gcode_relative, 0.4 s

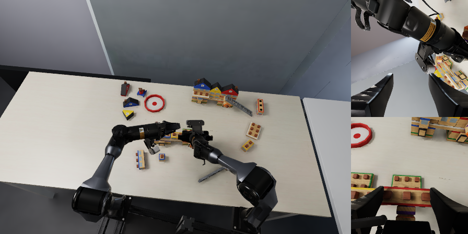R 356 -25 128, 70 6 -71, 7 -100 -1, 77. L 278 70 302, 36 -92 -17, 24 27 -93, 56. Camera -120 43 1056, 51 3 -86, 10 -99 3

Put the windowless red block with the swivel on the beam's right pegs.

T1 G91 G1 X0.6 Y1.0 Z-5.2 A0.1 B-0.3 C-0.1 S66.4
T2 G91 G1 X0.0 Y0.0 Z0.0 A0.0 B0.0 C0.0 S56.0
